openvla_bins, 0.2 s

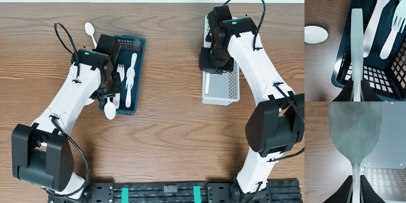R 187 -102 849, -7 28 96, 99 15 3, 8. L -146 -28 837, -4 25 97, 98 -17 9, 8. Camera 909, 0 -33 -95

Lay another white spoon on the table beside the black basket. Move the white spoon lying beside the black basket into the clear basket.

144 114 134 131 125 129 5 173 141 129 129 135 146 5
